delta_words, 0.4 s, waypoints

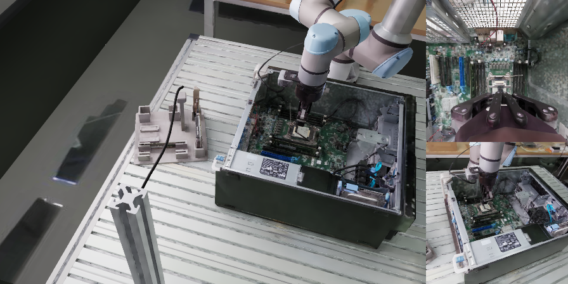R 274 926 865, 0 100 0, 30 0 95, 0. Camera 998, 1 76 65, 100 -1 0

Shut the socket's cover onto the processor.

R left 3 down 8 away 1 tipaway 0 close 1
